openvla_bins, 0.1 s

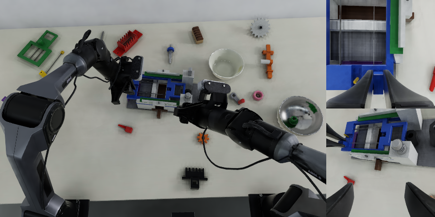R 75 7 713, -42 -15 89, 89 12 44, 61. L -107 -62 844, 36 41 84, -11 91 -39, 12. Camera 830, -2 -40 -92

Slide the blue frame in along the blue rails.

128 128 128 128 128 128 155 131 128 128 128 128 128 0
